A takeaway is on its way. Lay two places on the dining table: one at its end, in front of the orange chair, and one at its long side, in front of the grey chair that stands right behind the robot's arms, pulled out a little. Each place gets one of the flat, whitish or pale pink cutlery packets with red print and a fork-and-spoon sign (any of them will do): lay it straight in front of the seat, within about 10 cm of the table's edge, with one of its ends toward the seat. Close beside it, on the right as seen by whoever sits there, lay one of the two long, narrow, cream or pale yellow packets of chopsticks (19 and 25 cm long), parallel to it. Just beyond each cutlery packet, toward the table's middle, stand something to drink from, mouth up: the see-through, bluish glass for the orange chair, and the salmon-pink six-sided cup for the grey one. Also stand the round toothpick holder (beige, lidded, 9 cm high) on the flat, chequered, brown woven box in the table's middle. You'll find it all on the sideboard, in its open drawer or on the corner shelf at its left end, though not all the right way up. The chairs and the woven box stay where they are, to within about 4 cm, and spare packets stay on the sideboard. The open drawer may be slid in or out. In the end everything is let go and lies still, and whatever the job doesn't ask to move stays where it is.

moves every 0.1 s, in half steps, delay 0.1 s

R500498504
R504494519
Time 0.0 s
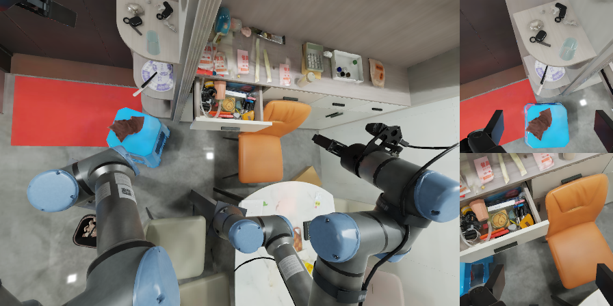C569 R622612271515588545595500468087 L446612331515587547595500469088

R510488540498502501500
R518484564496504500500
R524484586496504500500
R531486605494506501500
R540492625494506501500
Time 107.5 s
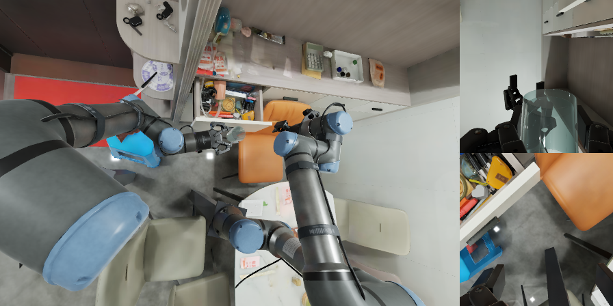C569 R623678287499600501580502441087 L576680285598500520480500598054

R341446514500480500500
R356452501500482500500
R371458491499484498500
R388464485499486498500
R406466484499486498500
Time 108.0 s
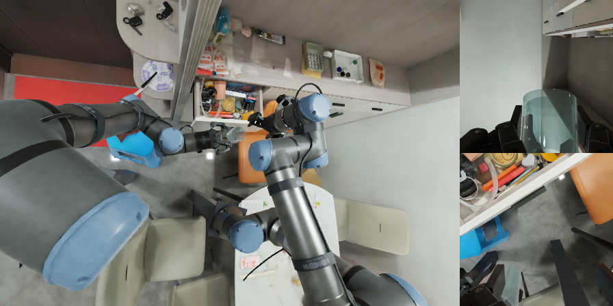C569 R589667288499600500588501453087 L576680285598500520480500598054

R423472481500488500500
R439478483500492500500
R455484487500494500500
R474492492
R489496497
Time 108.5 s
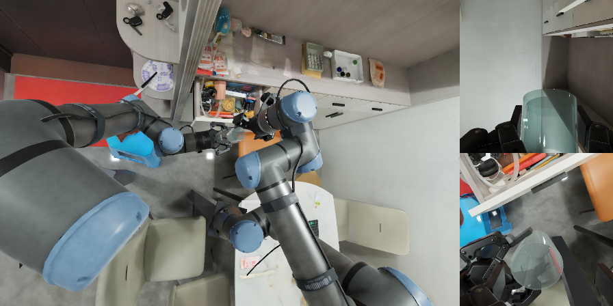C569 R574662285500600500592500460087 L576680285598500520480500598054

hold
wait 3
R497512499
R496524500
R494534501
R494534501
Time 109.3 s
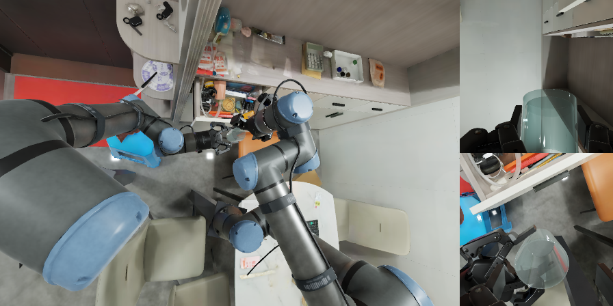C569 R573663284500600500592500460087 L576680285598500520480500598054

R493534500
R493534500
R494534501
R494534501
R496522500
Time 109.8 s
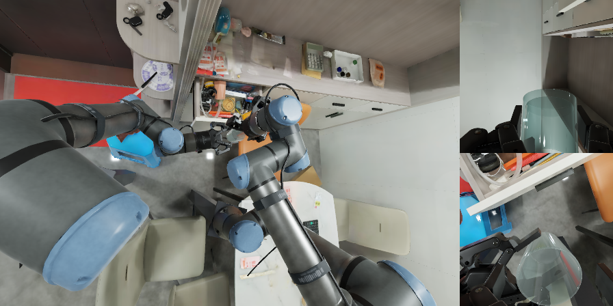C569 R572671285500600500592500460087 L576680285598500520480500598054

R497510499
R500502500500500500460
R500502500500500500460
R500502500500500500460
R502502499500500500467
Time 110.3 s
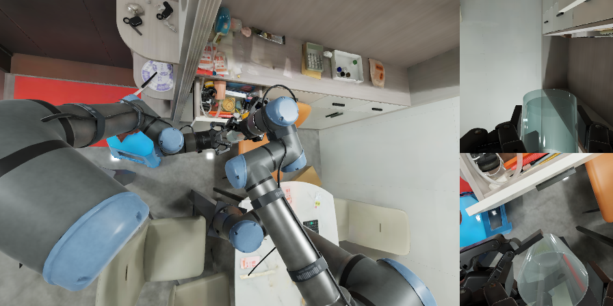C569 R571673285500600500592500460067 L576680285598500520480500598054

R500502500500500500477
R500502500500500500477
R500502500500500500477 L501498497500500500535
L501498497500500500535
L501498497500500500535
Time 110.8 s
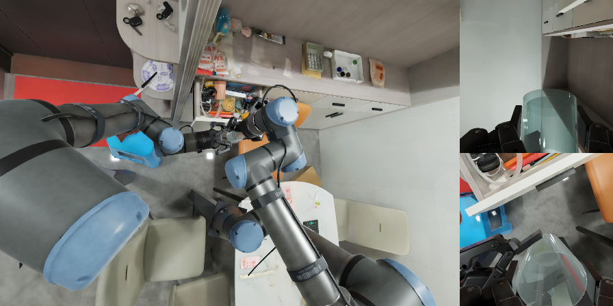C569 R571673285500600500592500460063 L576680285598500520480500598058

L498500501500498500526
R504492500 L498500501500498500514
R508484502
R511478503
R511478503
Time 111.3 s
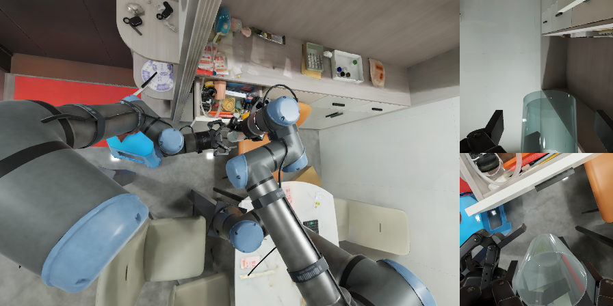C569 R572672285500600500592500461063 L576680285598500521479500598088

R510480501
R510482501
R508484502
R508486502
R507486503
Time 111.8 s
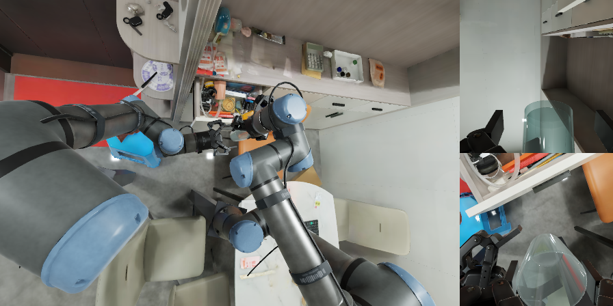C569 R574668285500600500592500461063 L576680285598500521479500598088

R507488503
R505488501
R507490500
R504490500
R505490501
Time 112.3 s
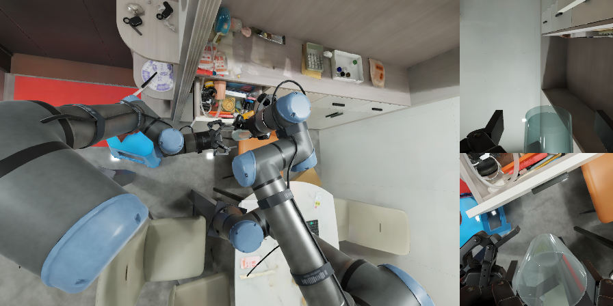C569 R575666286500600500592500461063 L576680285598500521479500598088

R503490501
R505492501
R503492501
R505492501
R503492501
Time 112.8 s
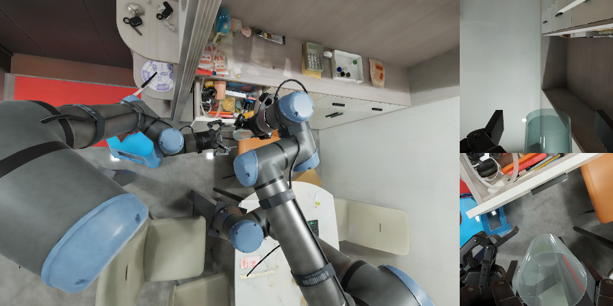C569 R575665286500600500592500460063 L576680285598500521479500598088

R504492500
R503492501
R504492502
R504494502
R504494500
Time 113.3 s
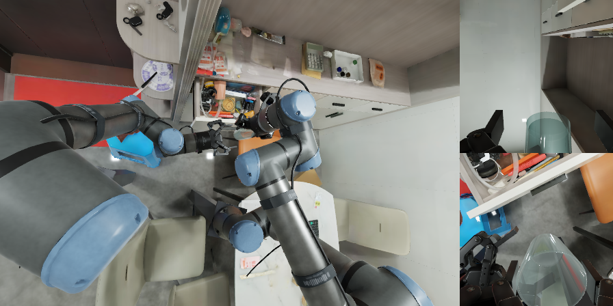C569 R576663286500600500592500461063 L576680285598500521479500598088

R504494500
R503494501
R503496501
hold
hold
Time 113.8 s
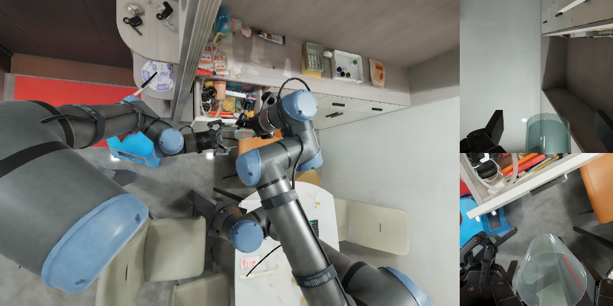C569 R577663286500600500592500461063 L575680285598500521479500598088

R505500501
R520506506500502500490
R543516516500506500490
R568530524500510500490
R592540529500514500490
R616550526500516500490
R639560521500518500490
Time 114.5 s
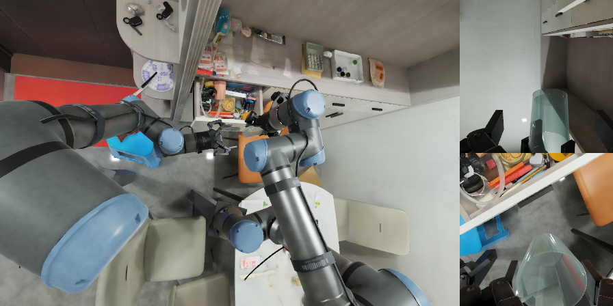C569 R590668290500600500589500455063 L575680285598500521479500598088

R662570510500520500490
R682578496500522500490
R699586474500524500490
R711592450500524500490
R715598422500526500490
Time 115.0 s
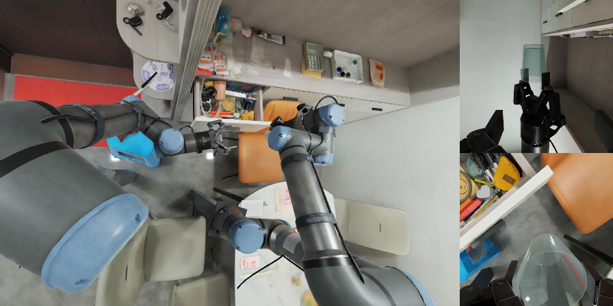C569 R629685290500600500580500440063 L575680285598500521479500598088

R714602394500526500490
R709606367498528501490
R697608342498528501490
R678608318500528500490
R657608300499526498490
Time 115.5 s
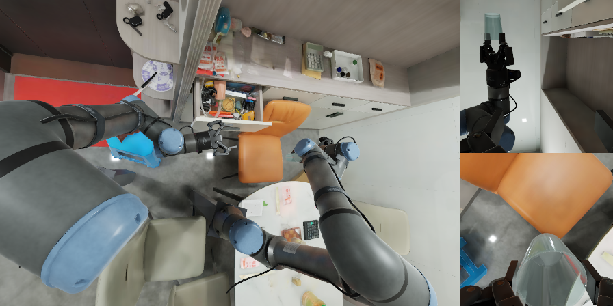C569 R676708262499600500566500424063 L575680285598500521479500598088

R630606286500526500490
R604602281498524501490
R578596280500524500490
R552590291500522500490
R532582305500520500490
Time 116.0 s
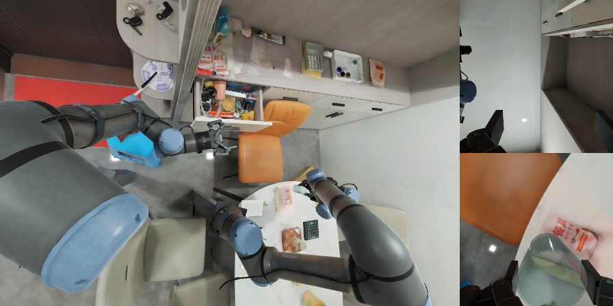C569 R701729219500600500551500414063 L575680285598500521479500598088

R515572327500516500490
R502560352500514500490
R495548379500512500490
R491536412500510500490
R493522446
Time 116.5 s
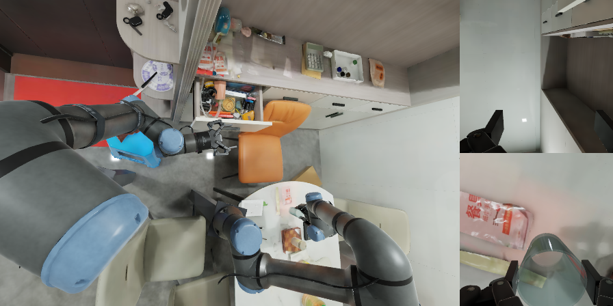C569 R705746179500600500539500408063 L575680285598500521479500598088

R495510477
R499504494
hold
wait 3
R501512497
R499524498
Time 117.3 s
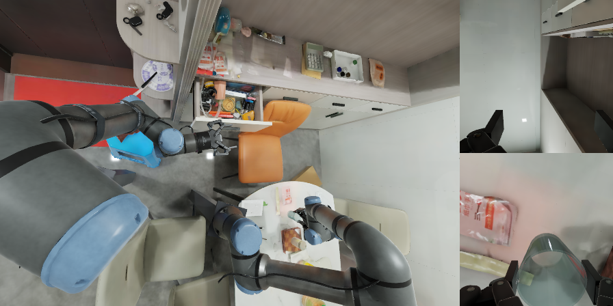C569 R704748174500600500537500407063 L575680285598500521479500598088

R500532500
R500532500
R502532499
R502526499
R503516501
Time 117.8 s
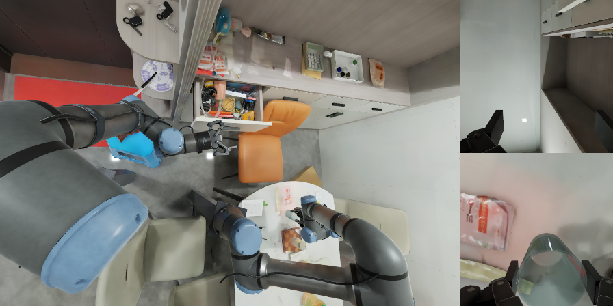C569 R704754174500600500537500407063 L575680285598500521479500598088

R500508500
R500508500
R500508500
R500506500
hold
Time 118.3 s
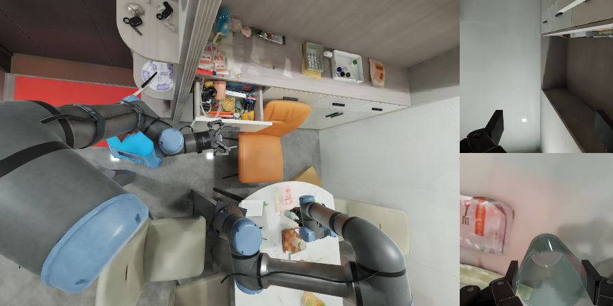C569 R704757174500600500537500407063 L575680285598500521479500598088

R497502499499500503524
R497502499499500503525
R497502499498500501525
R500500500500500500518
R501488502500500500507
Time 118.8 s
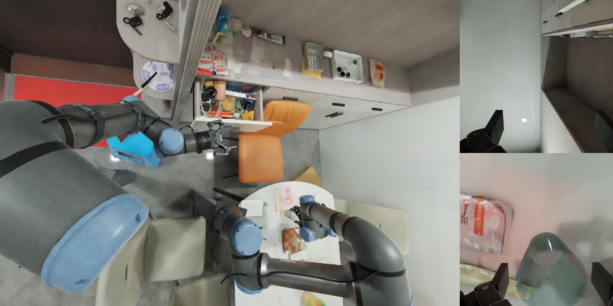C569 R704757174500600500537500407084 L575680285598500521479500598088

R501476502
R502464499
R500464500
R500464500
R500466500
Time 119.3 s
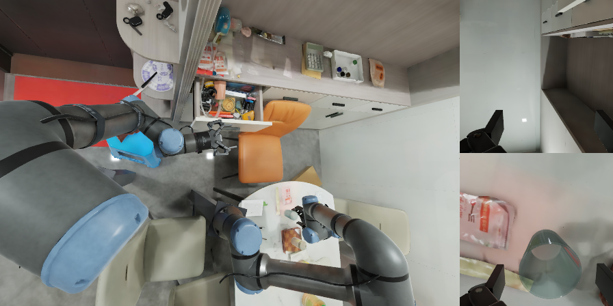C569 R704752174499600500537500407087 L575680285598500521479500598088

R500464500
R500464500
R500474500
R500488500
hold
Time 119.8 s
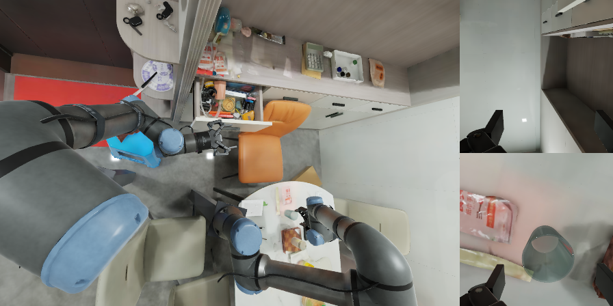C569 R704745174499600500537500407087 L575680285598500521479500598088

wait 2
L503496498502502499500
L511490496506506499500
L523480488514512496500
L535472481522520494500
L544464471528526492500
L551458465536530490500
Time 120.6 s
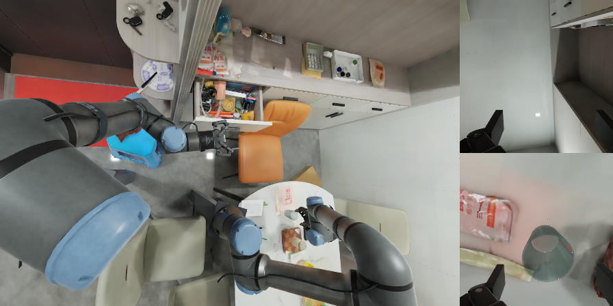C569 R704745174500600500537500407087 L580676282599496512488491599088

L553454456541534487500
L553452449549540484500
L549454442555544483500
L544460438563546481500
L538470435567546479500
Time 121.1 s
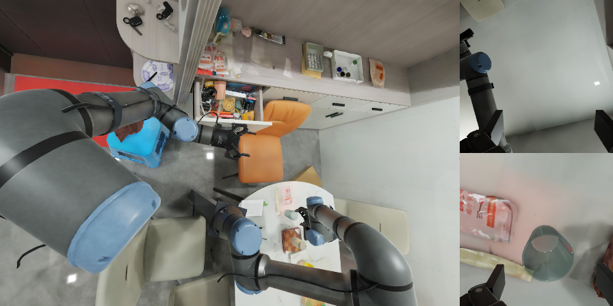C569 R704745174500600500537500407087 L592665271597486478513455589088

L529478436572548476500
L521490438575550473500
L512506446580552473500
L507522458581552472500
L501536471582552469500
